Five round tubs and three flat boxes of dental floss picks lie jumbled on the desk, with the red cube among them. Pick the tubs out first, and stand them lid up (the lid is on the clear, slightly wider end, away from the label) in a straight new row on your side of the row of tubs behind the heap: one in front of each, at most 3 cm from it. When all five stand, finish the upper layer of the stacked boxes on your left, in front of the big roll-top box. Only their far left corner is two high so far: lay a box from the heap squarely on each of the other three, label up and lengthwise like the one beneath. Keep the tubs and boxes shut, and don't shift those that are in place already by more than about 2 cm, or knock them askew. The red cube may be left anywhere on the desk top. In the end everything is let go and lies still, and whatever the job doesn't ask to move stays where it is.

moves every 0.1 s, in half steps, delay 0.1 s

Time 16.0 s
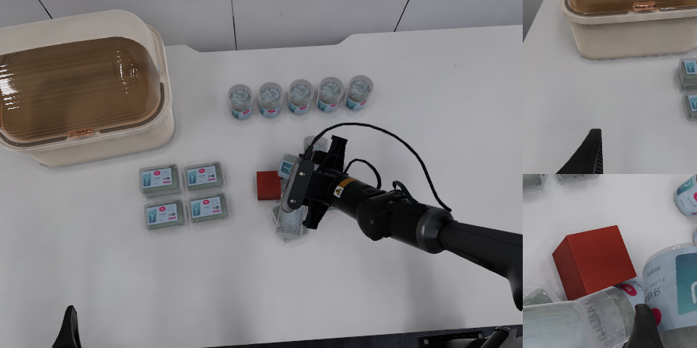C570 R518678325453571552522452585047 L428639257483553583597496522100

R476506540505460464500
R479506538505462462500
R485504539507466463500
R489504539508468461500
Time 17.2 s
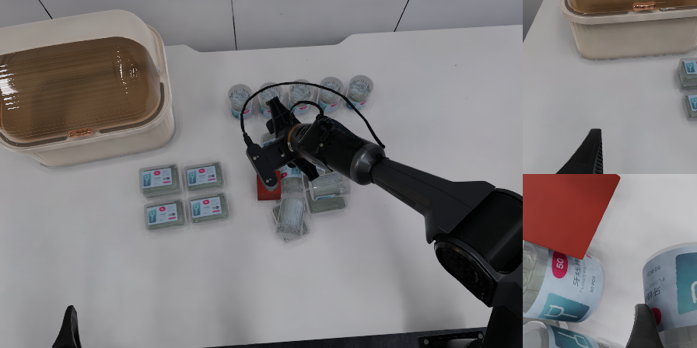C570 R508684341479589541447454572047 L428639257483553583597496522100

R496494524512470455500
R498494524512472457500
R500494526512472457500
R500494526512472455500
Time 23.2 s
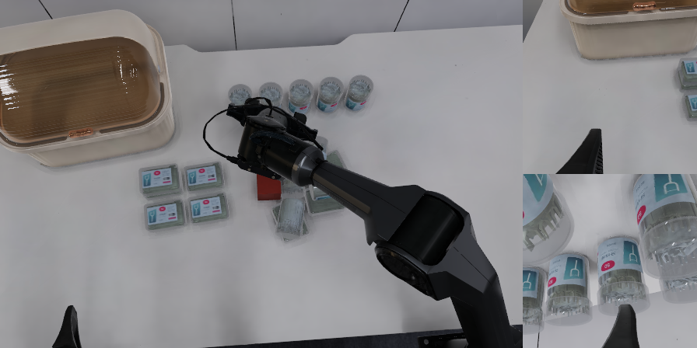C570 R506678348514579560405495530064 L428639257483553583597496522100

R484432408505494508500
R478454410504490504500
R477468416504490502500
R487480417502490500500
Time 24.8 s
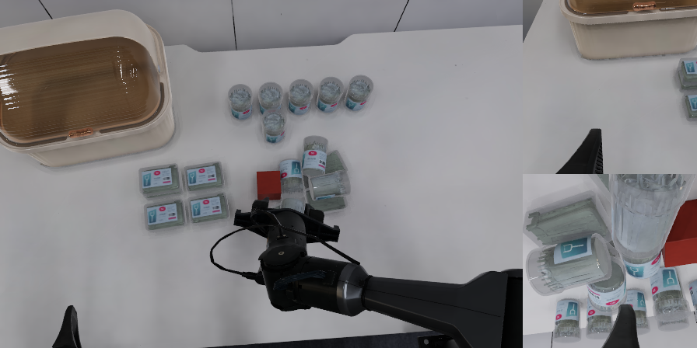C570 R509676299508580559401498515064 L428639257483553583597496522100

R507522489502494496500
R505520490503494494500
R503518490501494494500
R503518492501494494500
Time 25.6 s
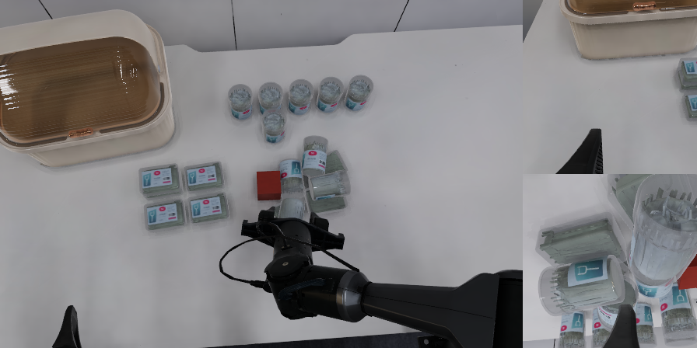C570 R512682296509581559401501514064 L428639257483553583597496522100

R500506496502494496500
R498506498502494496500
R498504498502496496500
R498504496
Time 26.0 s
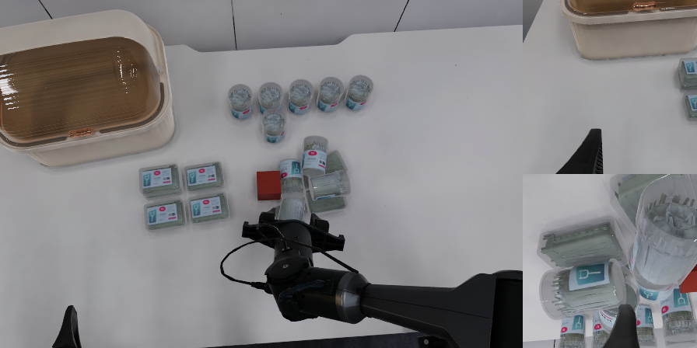C570 R512682296508580559401501513064 L428639257483553583597496522100

R500504496
hold
hold
hold
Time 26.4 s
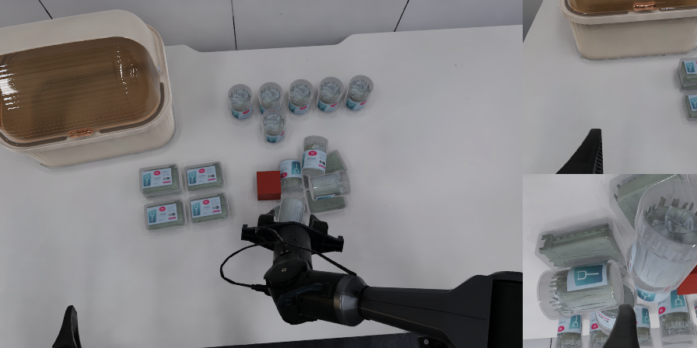C570 R511683296508580560401502511064 L428639257483553583597496522100

hold
hold
R503526512500500498514
R504546520500500498514
R504556526498500500506
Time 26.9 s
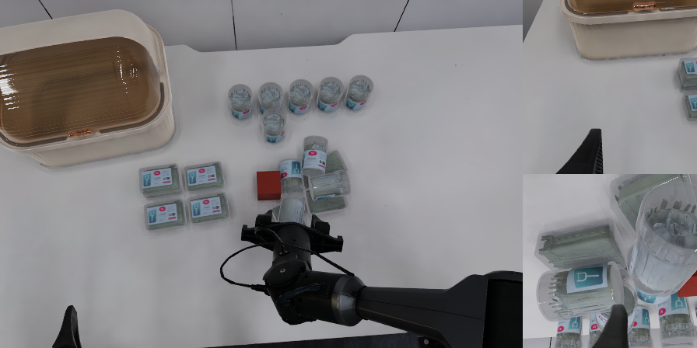C570 R512686296509579560401503511078 L428639257483553583597496522100

R500538520
R498530518
R498528518
R500528518
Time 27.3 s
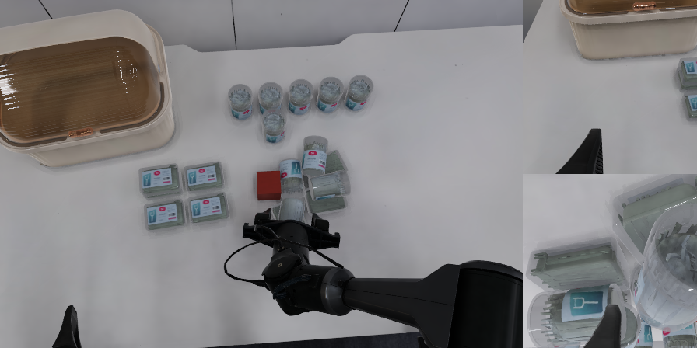C570 R512692299509580560401504511078 L428639257483553583597496522100

R503526516
R503522514
R501518512
R501518512
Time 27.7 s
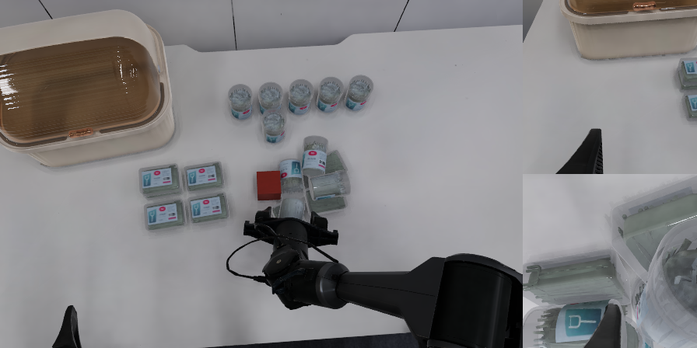C570 R512696301509580560401503510078 L428639257483553583597496522100

R501518512
R501516512
R501510510
R501506506
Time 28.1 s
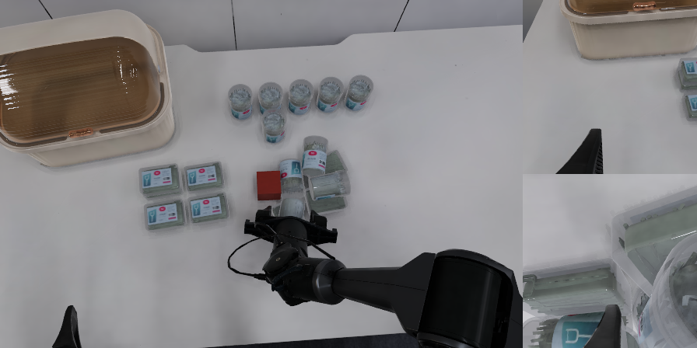C570 R512698302509580560401504510078 L428639257483553583597496522100

R499502506
R500502504
R502502504
R500502504
hold
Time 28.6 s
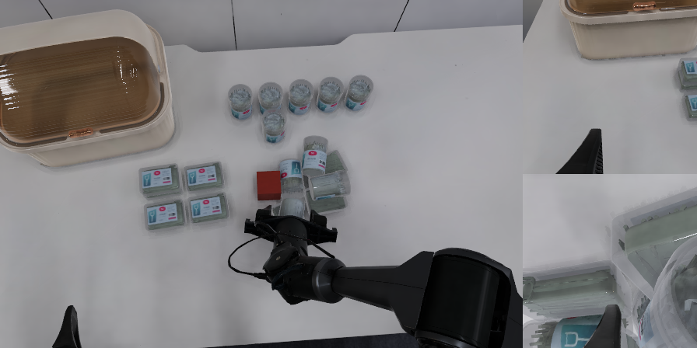C570 R512699302509580559401503511078 L428639257483553583597496522100

hold
hold
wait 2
R500498500502500500495
R500498500502500500495
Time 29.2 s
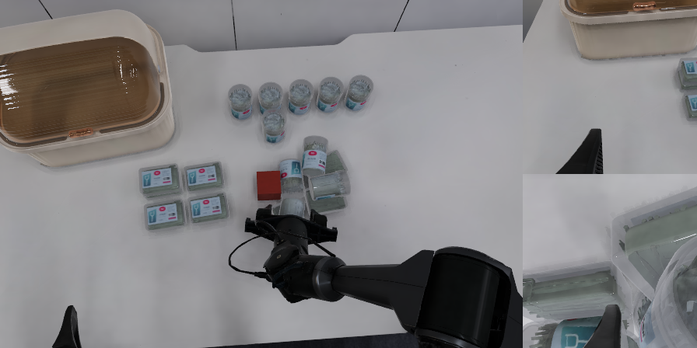C570 R512699303509580559401503511077 L428639257483553583597496522100

R500498500500500500490
R502500500500500500490
R502500500500500500490
R500500500500500500490
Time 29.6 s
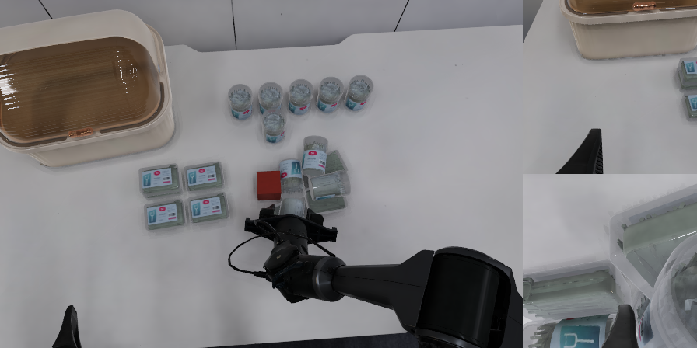C570 R512699303508580559401502511062 L428639257483553583597496522100

R500500500500500500490
R500500500500500500490
R500500500500500500490
R500500500500500500490
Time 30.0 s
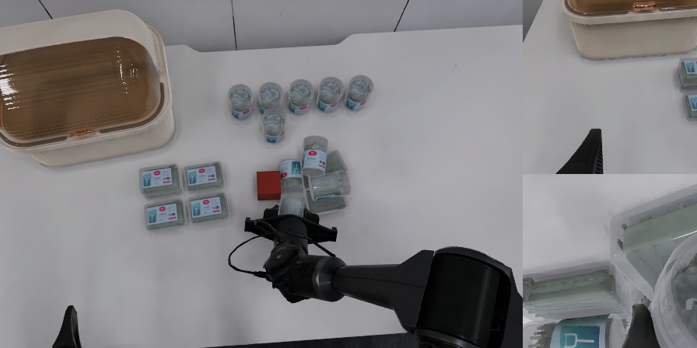C570 R512699303508580559401502511048 L428639257483553583597496522100

R500500500500500500490
R500500500500500500495
R500500500500500500495
R500474500500502502495
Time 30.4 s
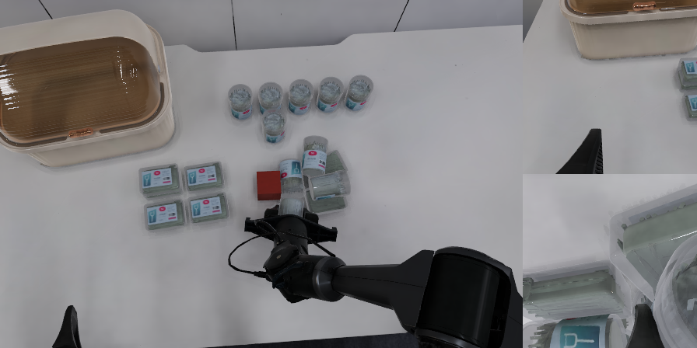C570 R512699303508580559401502511047 L428639257483553583597496522100

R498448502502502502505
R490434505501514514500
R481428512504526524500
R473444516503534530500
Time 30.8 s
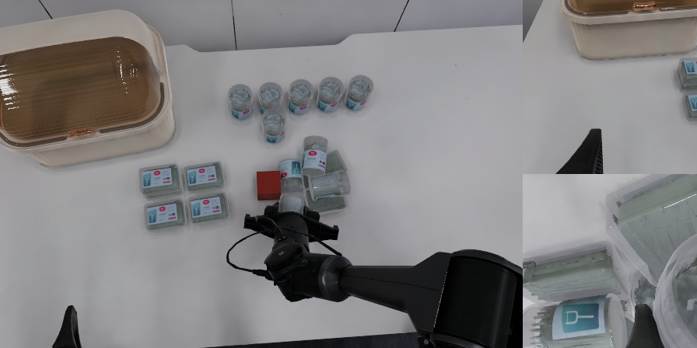C570 R511693303507580559401499514046 L428639257483553583597496522100

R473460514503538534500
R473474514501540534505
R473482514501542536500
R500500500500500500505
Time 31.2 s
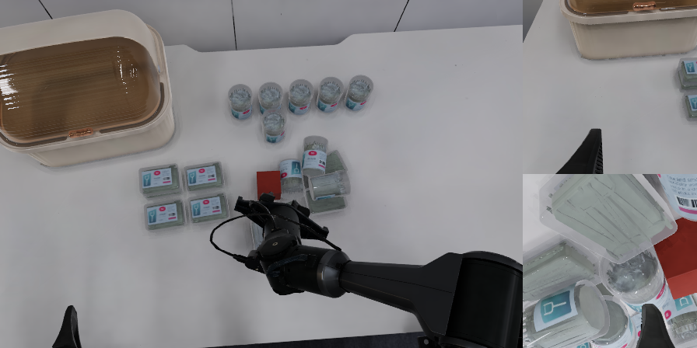C570 R506686306504580560407481531039 L428639257483553583597496522100

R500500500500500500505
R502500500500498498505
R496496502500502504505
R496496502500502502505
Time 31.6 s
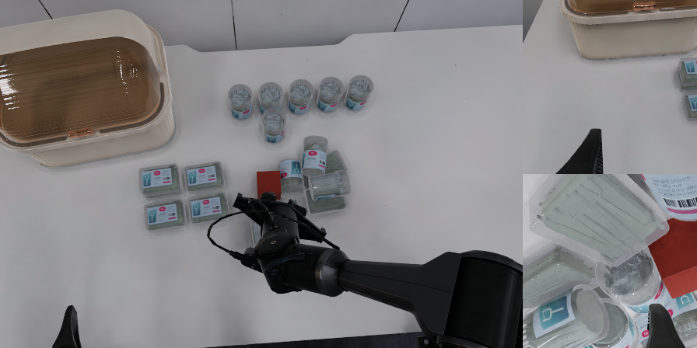C570 R506687306504580559408480534031 L428639257483553583597496522100

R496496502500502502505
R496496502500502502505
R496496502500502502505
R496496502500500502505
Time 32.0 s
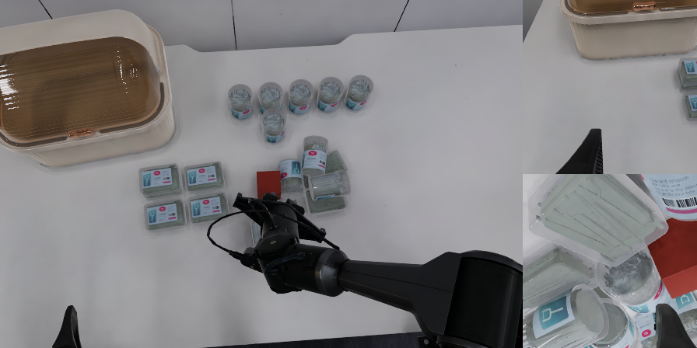C570 R506686306504580559408480534024 L428639257483553583597496522100

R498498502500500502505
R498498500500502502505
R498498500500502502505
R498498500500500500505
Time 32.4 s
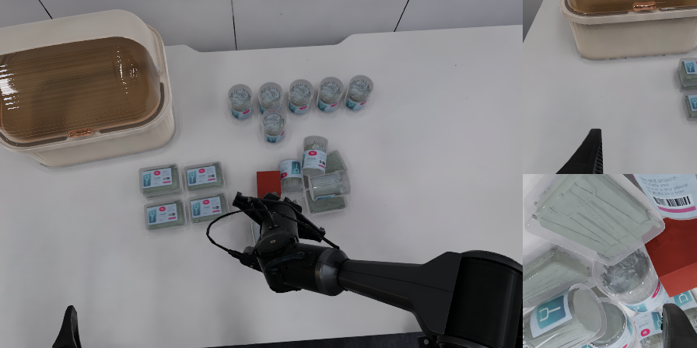C570 R505686307503580559408479534016 L428639257483553583597496522100

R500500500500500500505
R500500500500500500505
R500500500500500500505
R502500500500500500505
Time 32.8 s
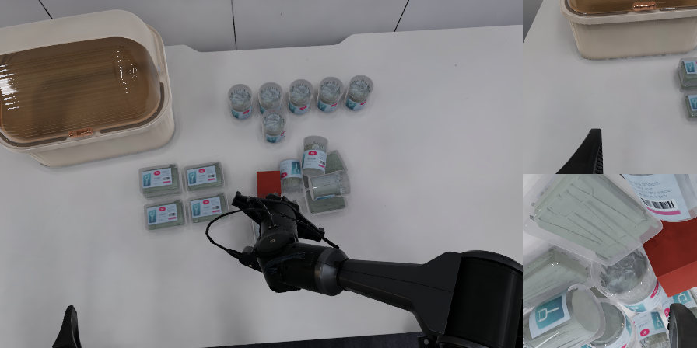C570 R505686307503580559408479534010 L428639257483553583597496522100

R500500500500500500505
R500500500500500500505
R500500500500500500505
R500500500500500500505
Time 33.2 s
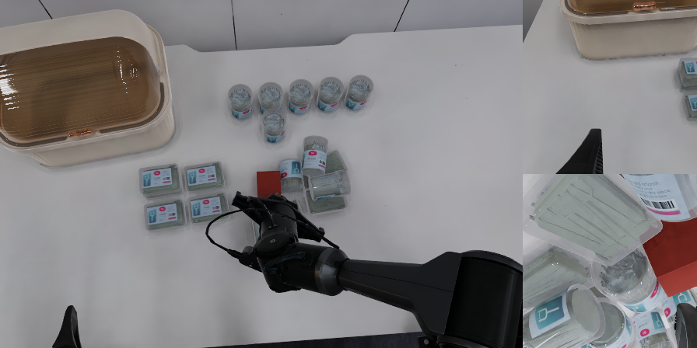C570 R505686307503580559408479534001 L428639257483553583597496522100

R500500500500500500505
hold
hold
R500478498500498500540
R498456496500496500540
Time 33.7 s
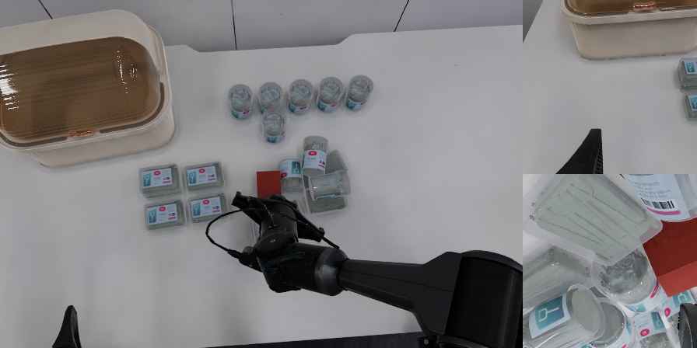C570 R505686307503581559408479534014 L428639257483553583597496522100

R490458475500484498540
R482472454499470494532
R476492434497460492519
R475508423495456490506
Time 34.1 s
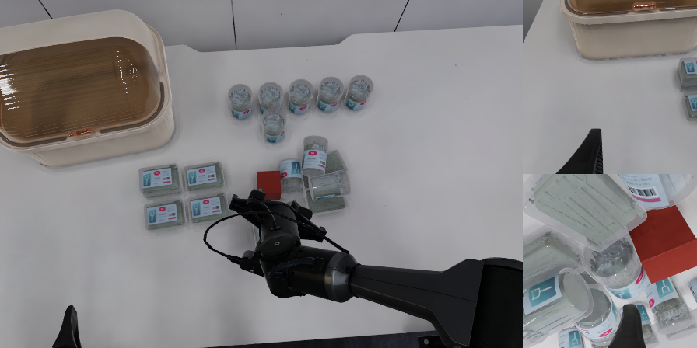C570 R504680303499581559406480526063 L428639257483553583597496522100

R481510444497468494500
R480510450496470496500
R482508452496472496500
R484508452498470496500
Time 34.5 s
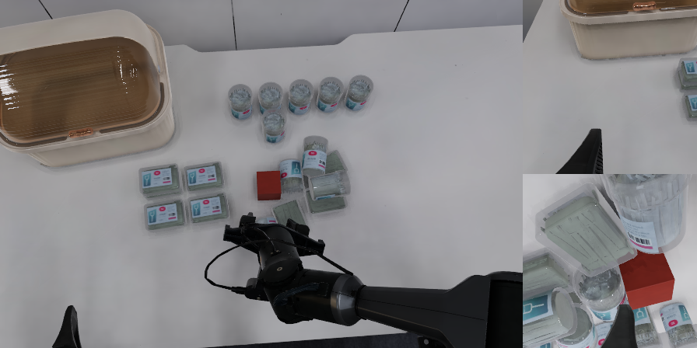C570 R500682292491582556401484507066 L428639257483553583597496522100

R487506463498478498500
R490512473498482498500
R490514481500484498500
R491516483500484498500
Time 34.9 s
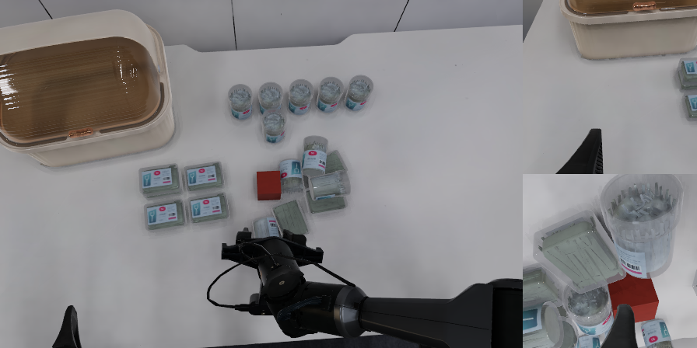C570 R499684288487583554401485499066 L428639257483553583597496522100

R491518483500484498500
R491520483500486496500
R491522483500486496500
R493522483500486496500
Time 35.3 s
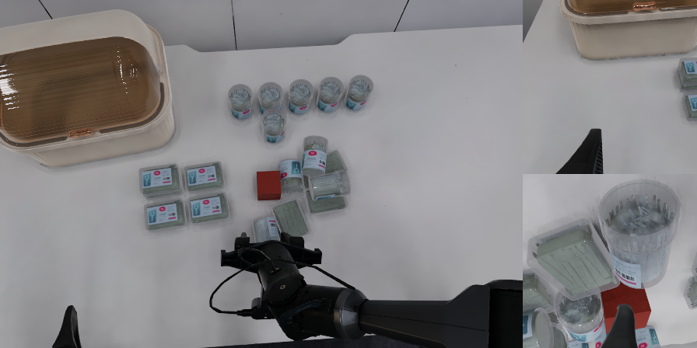C570 R498686286485584553401486493066 L428639257483553583597496522100

R495518486500488498500
R497514490500492498500
R499510492
R499508492
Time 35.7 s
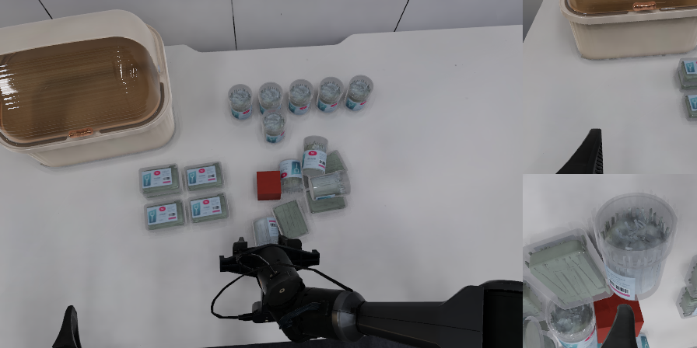C570 R498687285483584552401486490066 L428639257483553583597496522100

R499508492
R499508492
R501506494
R500504496
hold
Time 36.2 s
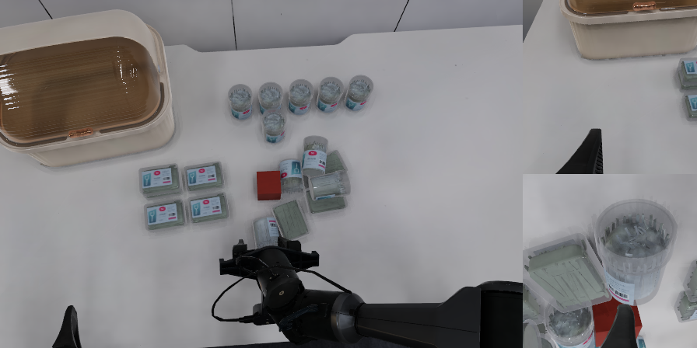C570 R498688284483584552402487489066 L428639257483553583597496522100

hold
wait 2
R504504502
R506510505500498500500
R508514505
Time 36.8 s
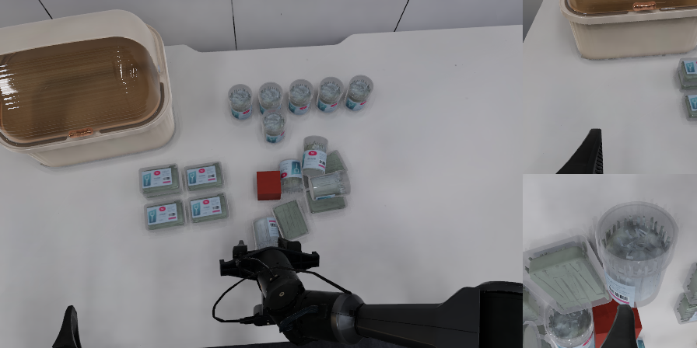C570 R498688284483584552402487488066 L428639257483553583597496522100

R509514507
R511514509500498500500
R511514511
R513514511
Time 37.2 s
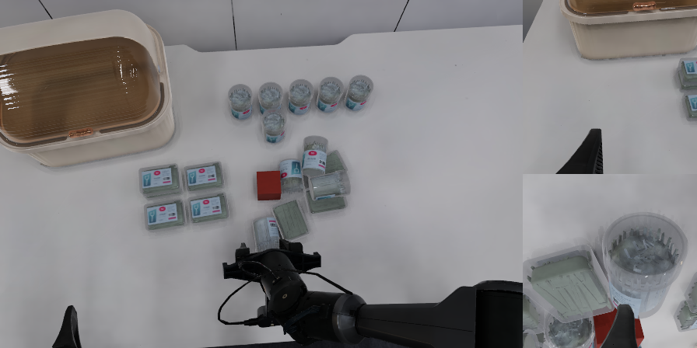C570 R499691283481584551402487485066 L428639257483553583597496522100

R511514511500498500500
R511512511
R507512513
R503514512
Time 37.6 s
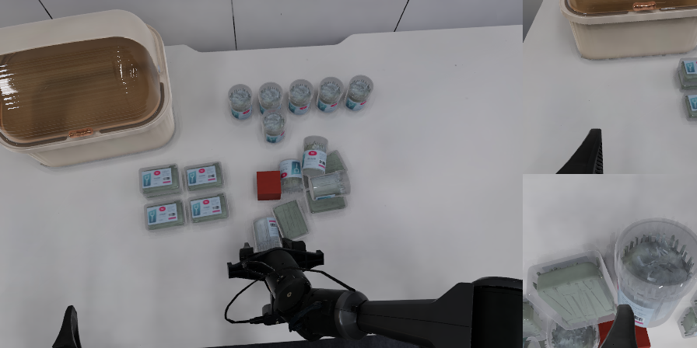C570 R500693284480584551402487483066 L428639257483553583597496522100

R501516514
R501516514
R501516514
R501514514
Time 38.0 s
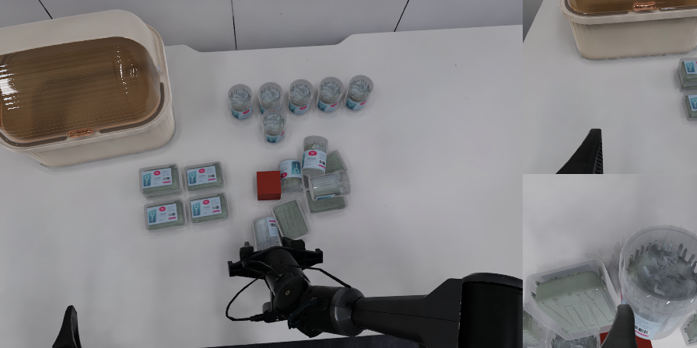C570 R500696285481584551402487483066 L428639257483553583597496522100

R501512514
R501510512
R495506510
R489502507
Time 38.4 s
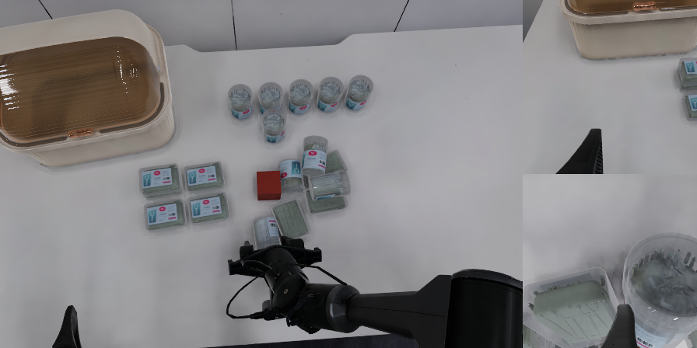C570 R500698286481584550402488483066 L428639257483553583597496522100

R483498507
R479494506
R479492506
R480494504
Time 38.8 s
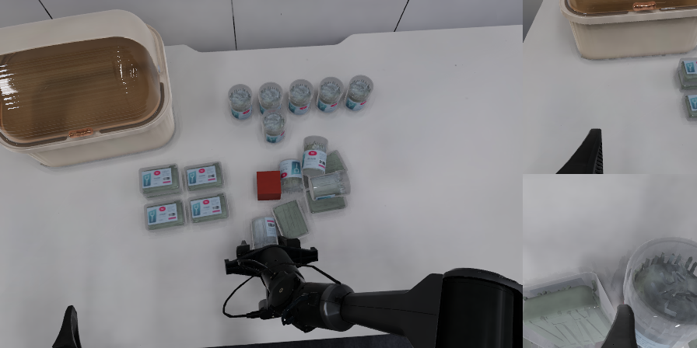C570 R498699286480584550402487483066 L428639257483553583597496522100

R484494505
R490494505
R495496508
R499502510
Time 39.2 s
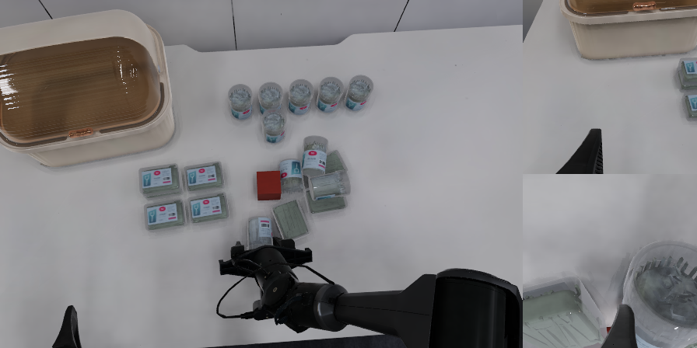C570 R496699286480584550402487483066 L428639257483553583597496522100

R499506514
R499508516
R498508518
R496508518
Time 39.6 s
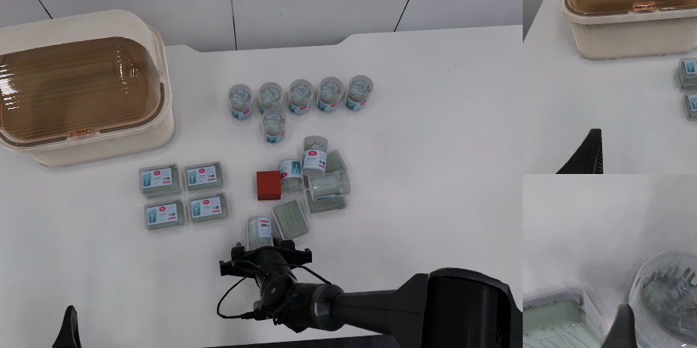C570 R496702286481585550402488483066 L428639257483553583597496522100

R496508518
R496510518
R496508518
R497504516
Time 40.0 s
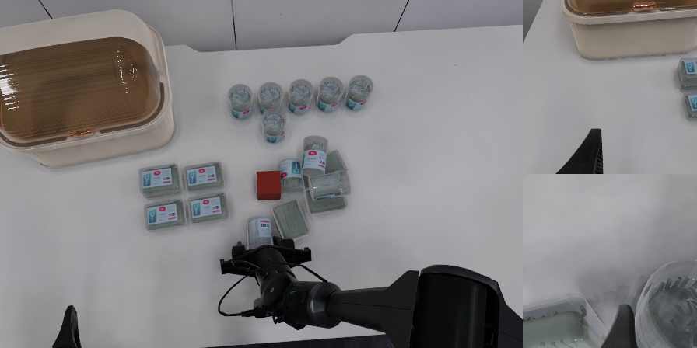C570 R496704287481584550402488483066 L428639257483553583597496522100

R497498514
R497496512
R497494510
R497494510
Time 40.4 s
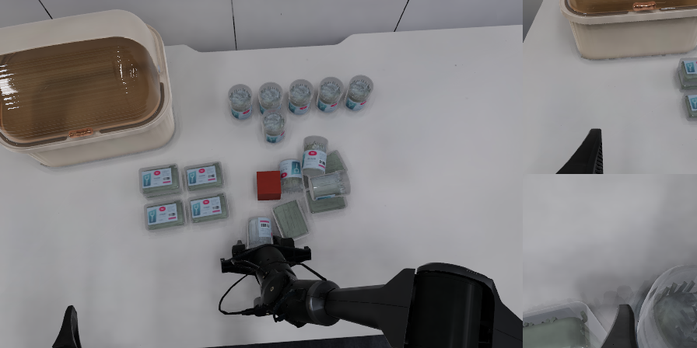C570 R496705288481584550402488483066 L428639257483553583597496522100

R497494510
R497494510
R497496506
R498496504
hold
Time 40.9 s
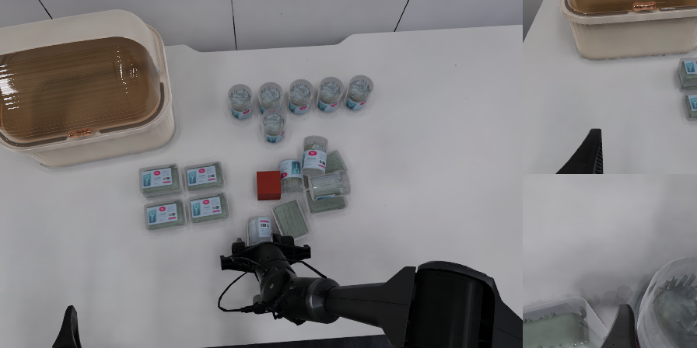C570 R496705289481584551402488484066 L428639257483553583597496522100

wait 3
R500500500500502500495
R500500500500502500495
R500500500500500500490
R502502500500500500490
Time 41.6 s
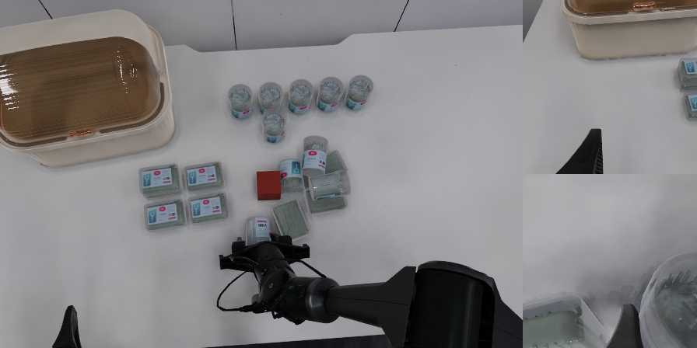C570 R495704289481584551402487484057 L428639257483553583597496522100

R502502498500502500490
R502502498500500500490
R502500500500500500490
R504502500500500500495
